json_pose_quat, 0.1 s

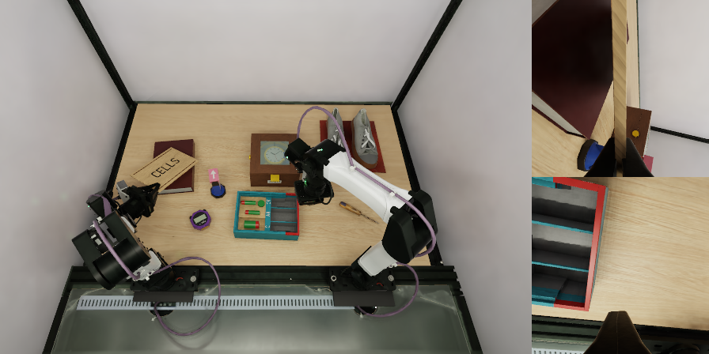R 203 -145 155, -2 -3 -100, 16 -99 3, 0. L 281 358 105, 86 -41 -31, 29 -10 95, 5. Camera -179 -1 961, 50 -1 -86, 0 -100 1
{"right": {"position": [0.203, -0.145, 0.155], "rotation": [0.014, 0.997, 0.079, -0.009], "gripper": 0.000}, "left": {"position": [0.281, 0.358, 0.105], "rotation": [0.503, 0.677, 0.441, 0.306], "gripper": 0.005}}

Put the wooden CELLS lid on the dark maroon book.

{"left": {"position": [0.285, 0.364, 0.103], "rotation": [0.503, 0.677, 0.427, 0.326], "gripper": 0.000}}
